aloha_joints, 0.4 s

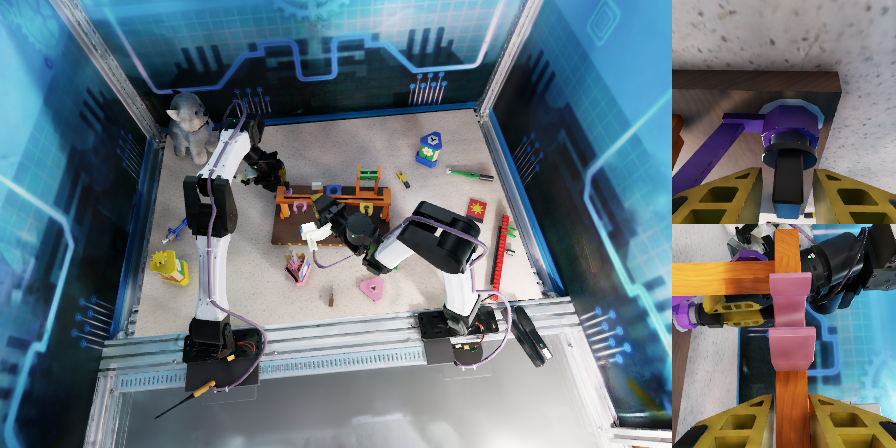R joints 51 111 36 74 15 -89, 331 37 146, 80 60 -2, 2 0 100, 14. L joints -12 141 127 -76 26 -94, 453 136 61, -10 -43 -90, 99 -14 -4, 23. Camera -185 9 982, 46 -2 -89, -9 -100 -2
[-0.201, 2.464, 2.215, -1.325, 0.458, -1.649, 0.25, 0.887, 1.933, 0.633, 1.283, 0.254, -1.551, 0.15]

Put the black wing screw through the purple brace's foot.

[-0.239, 2.494, 2.289, -1.383, 0.354, -1.694, 0.25, 0.887, 1.933, 0.633, 1.283, 0.254, -1.551, 0.00]
